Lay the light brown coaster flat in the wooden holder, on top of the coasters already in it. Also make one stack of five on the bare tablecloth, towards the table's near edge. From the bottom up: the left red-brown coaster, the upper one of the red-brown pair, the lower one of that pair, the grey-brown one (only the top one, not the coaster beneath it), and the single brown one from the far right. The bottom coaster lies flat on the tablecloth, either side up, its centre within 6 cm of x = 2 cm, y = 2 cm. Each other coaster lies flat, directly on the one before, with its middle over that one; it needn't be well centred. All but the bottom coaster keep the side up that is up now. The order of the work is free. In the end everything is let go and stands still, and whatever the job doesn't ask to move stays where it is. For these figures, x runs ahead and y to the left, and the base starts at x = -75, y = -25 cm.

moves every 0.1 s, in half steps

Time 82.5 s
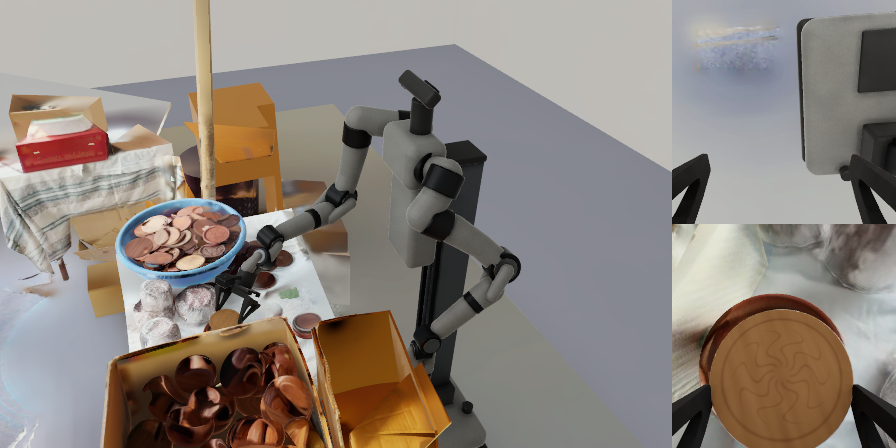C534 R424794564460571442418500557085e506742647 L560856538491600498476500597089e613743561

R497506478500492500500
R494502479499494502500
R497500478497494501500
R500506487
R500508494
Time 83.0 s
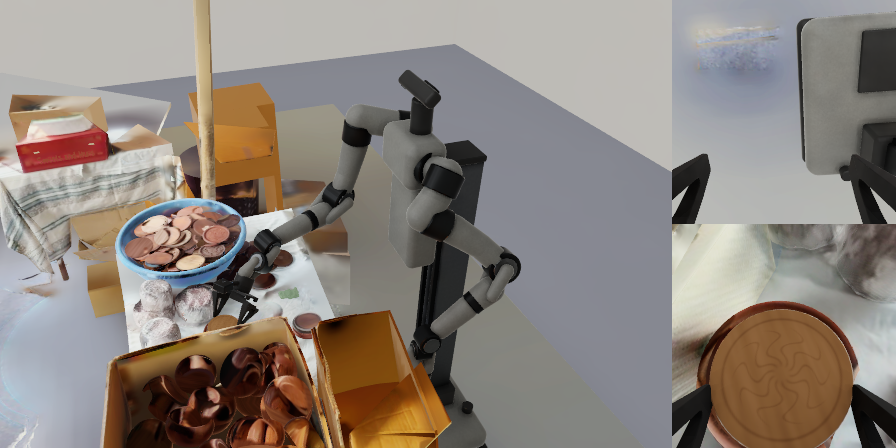C534 R423797561462571441416500554085e504741644 L560856538491600498476500597089e613743561

R502508494
R500502494
R500498494
R501498496
R499496496
R499498496
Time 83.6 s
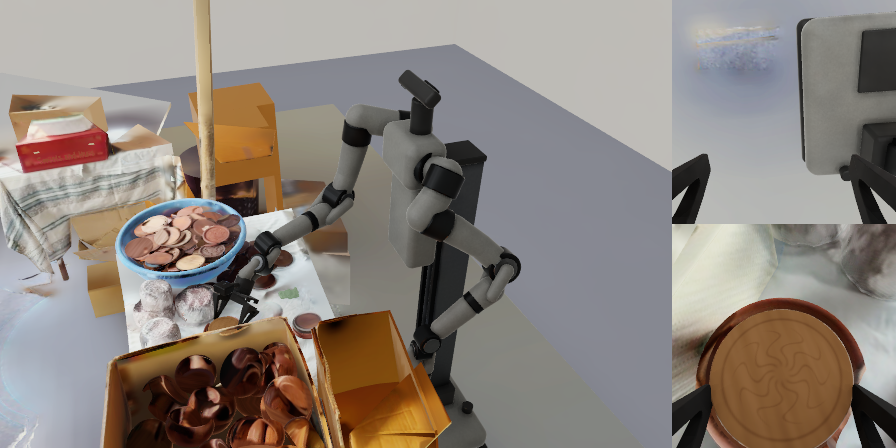C534 R424798560462571440415500553085e504741644 L560856538491600498476500597089e613743561

hold
hold
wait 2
R500502500
R501506503
R501508503
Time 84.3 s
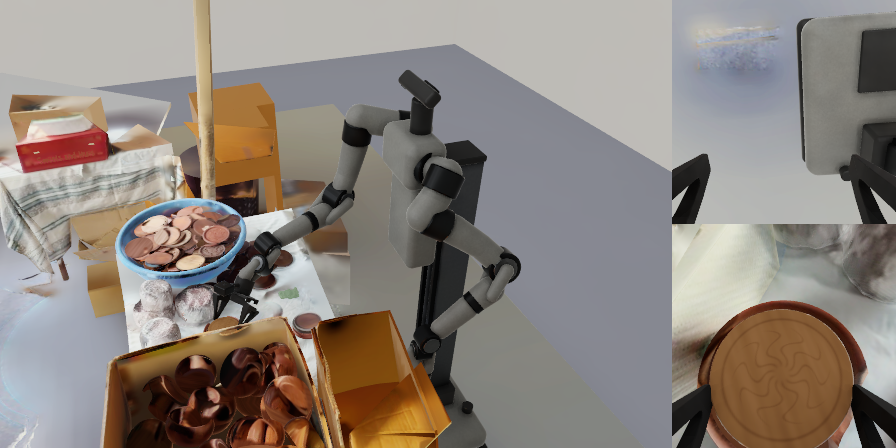C534 R423798560462571440415500553085e504741644 L560856538491600498476500597089e613743561

R501510503
R501508503500500500514
R503506503500500500506
R503506503
R501506503
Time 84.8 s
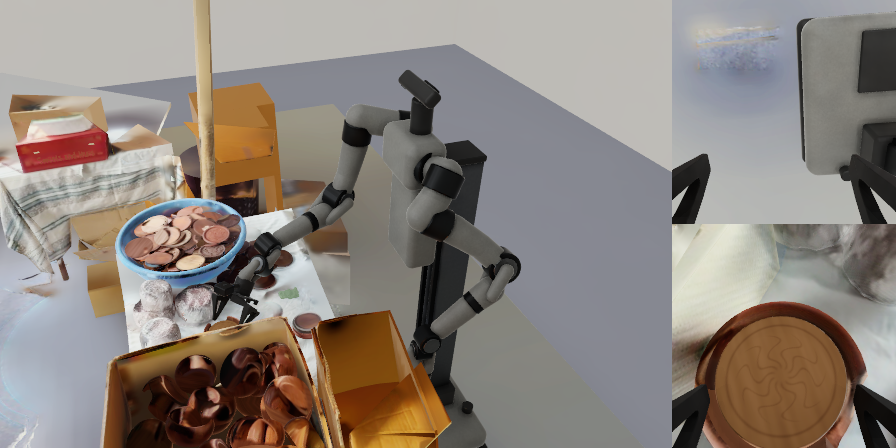C534 R423798560462570440415499553089e504741644 L560856538491600498476500597089e613743561

R501504504
R501504504
R503492505
R504478506
R508464515
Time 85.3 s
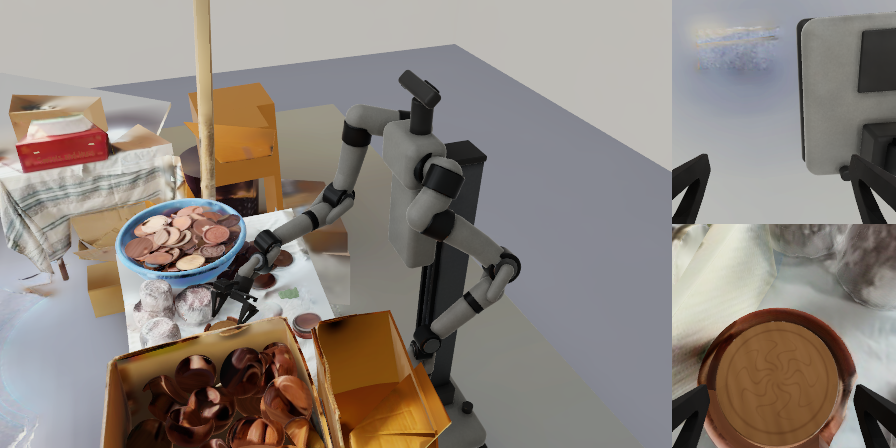C534 R423794561461569439415499553089e505741645 L560856538491600498476500597089e613743561

R514460522
R523464531
R529468539
R532472544
R533474547
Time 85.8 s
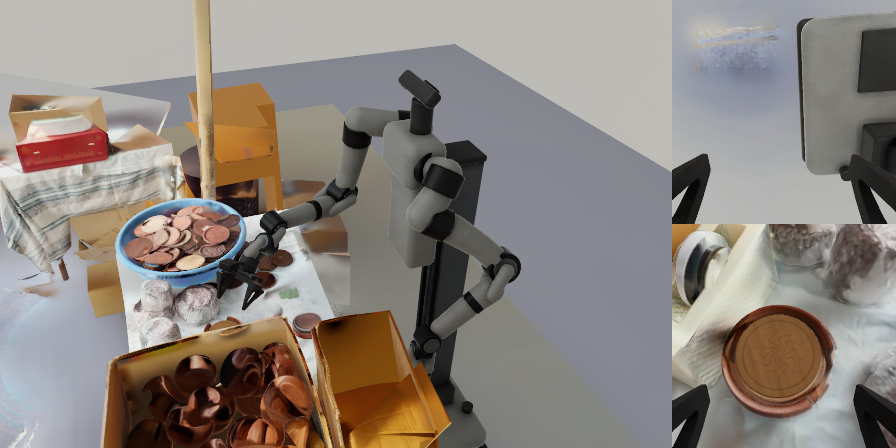C534 R428783568461569439415499553089e507743654 L560856538491600498476500597089e613743561

R521488530
R508504515
R504508508
R504508506
R504508506
R503508505
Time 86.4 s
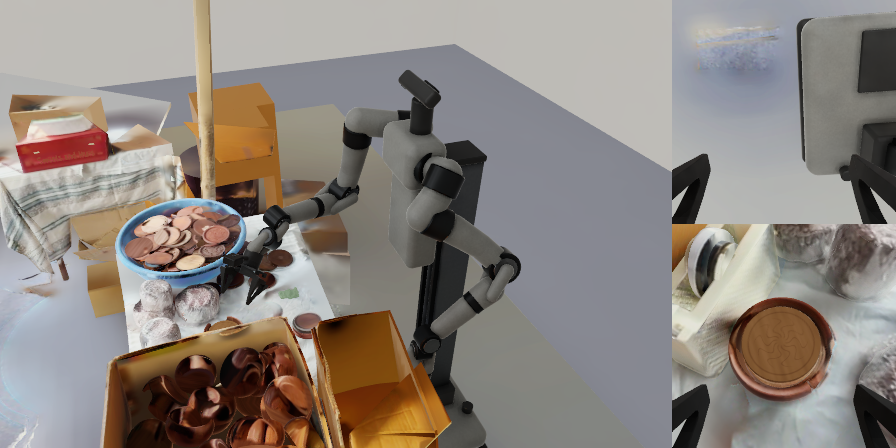C534 R429781570462569439415499552089e508744658 L560856538491600498476500597089e613743561

R501504504
R501504503
hold
hold
hold
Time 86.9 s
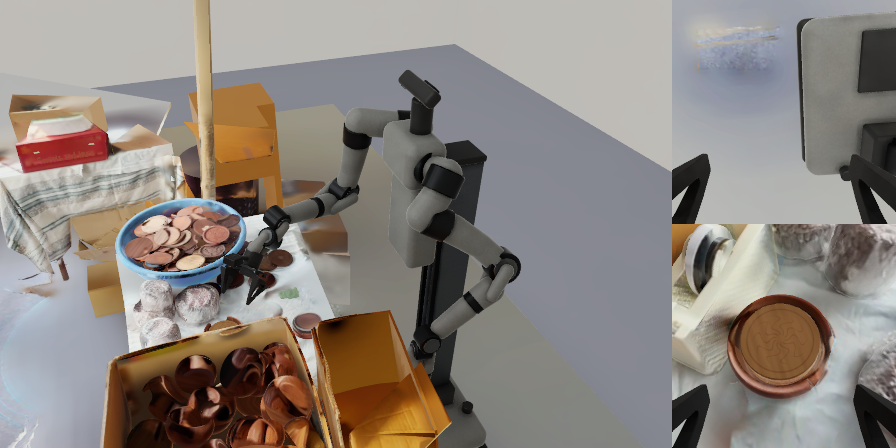C534 R430782571462569439415499553089e508744658 L560856538491600498476500597089e613743561

hold
hold
hold
hold
hold
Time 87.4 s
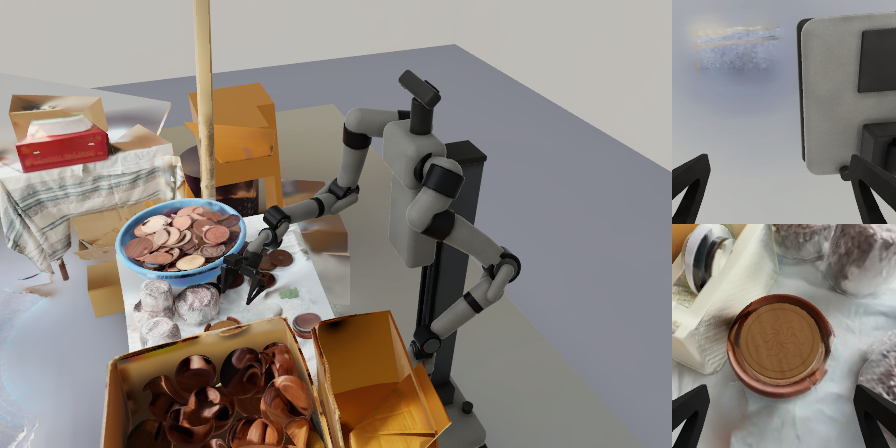C534 R430782571462570439415499553089e508744658 L560856538491600498476500597089e613743561

hold
hold
hold
hold
hold
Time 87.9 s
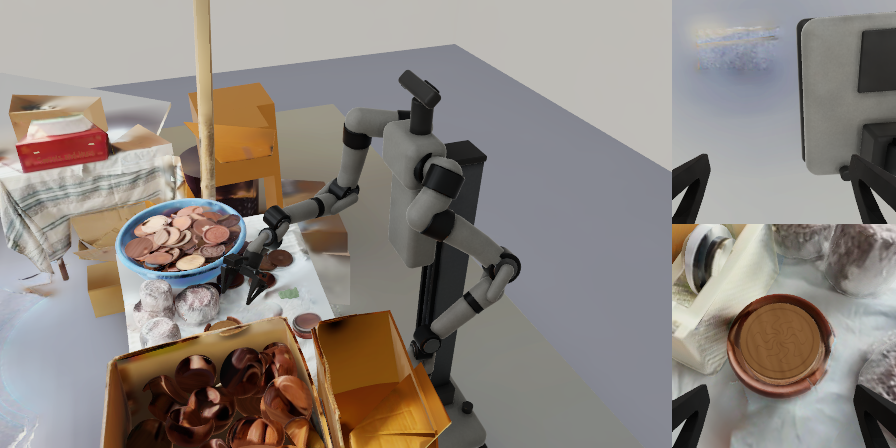C534 R430782571462570439415499553089e508744658 L560856538491600498476500597089e613743561

done
